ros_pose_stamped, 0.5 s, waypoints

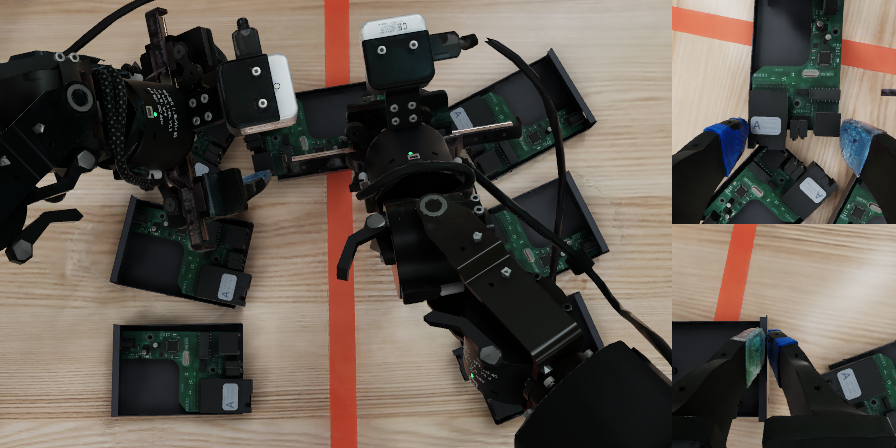R 370 -38 33, 71 10 -70, 15 -99 1, 1. L 334 63 43, 17 -50 -85, -98 -20 -8, 58. Camera 152 -7 705, 17 1 -99, -1 -100 -1
right_pose: {position: {x: 0.3704, y: -0.0382, z: 0.0326}, orientation: {x: -0.919, y: -0.073, z: -0.387, w: 0.026}}
right_gripper: {position: 0.0009}
left_pose: {position: {x: 0.3337, y: 0.0632, z: 0.0430}, orientation: {x: 0.738, y: -0.617, z: 0.236, w: 0.141}}
left_gripper: {position: 0.0584}

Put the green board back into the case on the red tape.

right_gripper: {position: 0.0000}
left_pose: {position: {x: 0.3369, y: 0.0557, z: 0.0333}, orientation: {x: 0.736, y: -0.618, z: 0.234, w: 0.144}}
left_gripper: {position: 0.0413}
